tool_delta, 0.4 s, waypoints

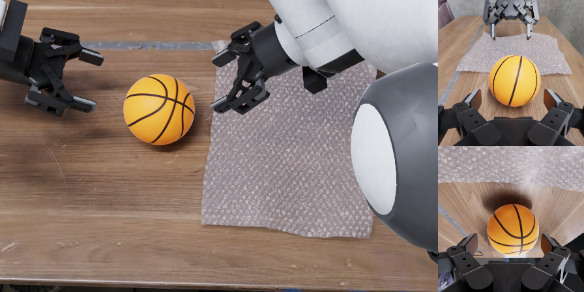R -2 759 563, -71 71 1, -2 -1 -100, 85. L -200 757 565, 89 46 -2, -2 0 -100, 85. Camera 883, 0 86 51, 100 0 0

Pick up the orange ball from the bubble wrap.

R523506541500500500500 L458506537500500500500
